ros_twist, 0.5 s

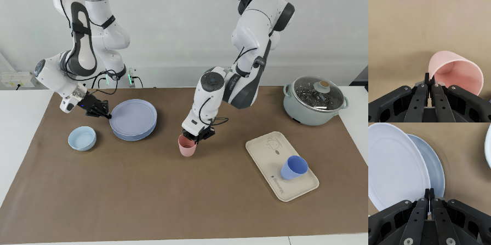R 419 -360 82, 0 47 -88, 9 -88 -47, 4. L 591 49 125, 2 -8 -100, 7 -99 8, 4. Camera 1024 -25 892, -57 3 -82, 3 100 1

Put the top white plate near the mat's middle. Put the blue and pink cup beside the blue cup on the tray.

right_twist: {linear: {x: -0.001, y: 0.000, z: -0.002}, angular: {x: 0.01, y: 0.00, z: -0.01}}
right_gripper: {position: 0.000}
left_twist: {linear: {x: -0.001, y: 0.000, z: -0.002}, angular: {x: 0.00, y: 0.00, z: 0.00}}
left_gripper: {position: 0.000}
